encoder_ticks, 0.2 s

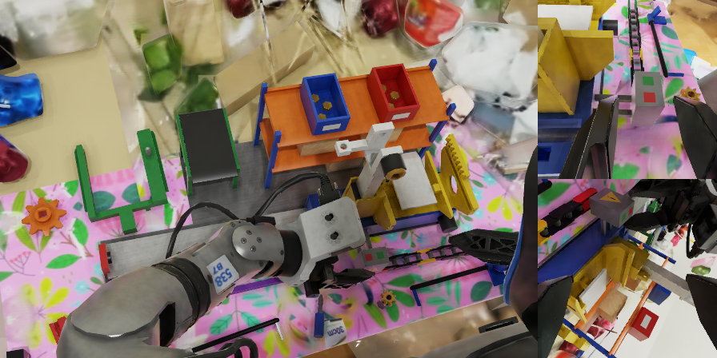R joints -36 -85 101 -20 -62 21 -38, 170 -136 106, 51 74 -44, -9 55 83, 80. L joints -56 44 -90 13 -45 -15 -27, 200 -38 55, -10 -88 -46, -100 9 3, 38. Camera 20 194 715, 40 -21 -89, -28 -95 10
1635,1079,3192,1824,1339,2291,1620,80,1405,2554,1025,2197,1539,1878,1739,38

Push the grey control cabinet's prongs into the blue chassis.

1637,1027,3198,1803,1335,2272,1587,81,1403,2558,1027,2192,1539,1875,1737,40
